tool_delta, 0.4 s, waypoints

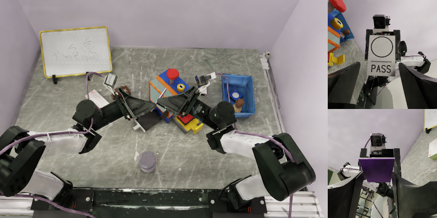R 21 671 438, -86 -24 46, 1 88 48, 56. L -19 681 427, 87 -21 44, 2 -88 -47, 80. Camera 938, 3 86 52, 100 -4 0

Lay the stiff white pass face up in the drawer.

R499500499500500500487 L501502500499500500463
